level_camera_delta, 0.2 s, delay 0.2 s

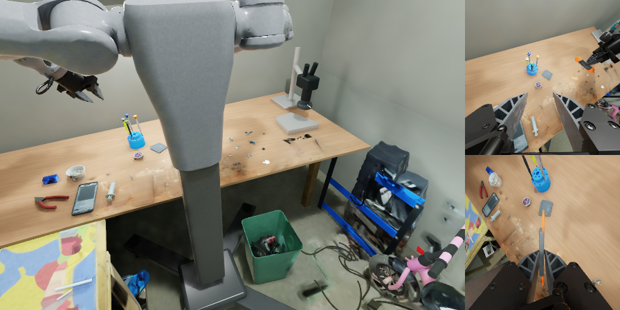R -209 513 989, -30 93 -22, 37 32 87, 5. L -492 392 845, 24 85 46, 97 -23 -7, 45. Camera 707, -1 60 80, 100 1 0

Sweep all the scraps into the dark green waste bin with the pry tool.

R527543571518504503495 L500500500500500500501
